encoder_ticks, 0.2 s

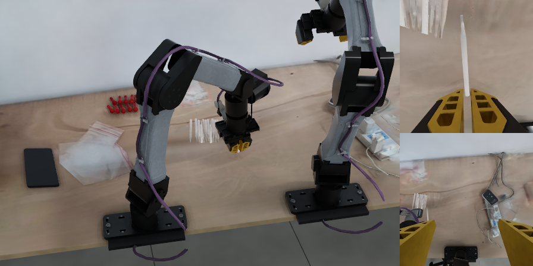R joints -12 77 99 -84 -6 -10, 273 -271 307, 47 0 -88, 0 -100 0, 93. L joints -55 101 65 -48 0 -63, 188 -42 40, 6 -8 -99, 13 -99 9, 6. Camera -795 229 972, 75 -13 -65, -17 -99 0
1911,2924,3169,1094,1980,1929,93,1421,3203,2790,1504,2046,1334,6

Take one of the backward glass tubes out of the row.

1911,2924,3169,1094,1980,1929,93,1413,3209,2795,1537,2050,1243,2
